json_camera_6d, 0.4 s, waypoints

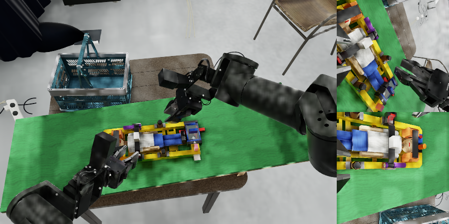R 5 12 846, -57 51 65, -11 -83 55, 27. L -114 122 762, 40 -29 87, 88 40 -27, 33. Camera 937, 0 -55 -84
{"right": {"position": [0.005, 0.012, 0.846], "rotation": [-0.815, -0.239, -0.528, -0.112, -0.829, 0.548], "gripper": 0.027}, "left": {"position": [-0.114, 0.122, 0.762], "rotation": [0.269, -0.872, -0.410, 0.876, 0.398, -0.273], "gripper": 0.033}}

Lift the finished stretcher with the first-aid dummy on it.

{"right": {"position": [0.005, 0.012, 0.846], "rotation": [-0.814, -0.238, -0.529, -0.112, -0.830, 0.547], "gripper": 0.028}, "left": {"position": [-0.071, 0.109, 0.767], "rotation": [0.617, -0.655, -0.436, 0.530, 0.755, -0.385], "gripper": 0.025}}
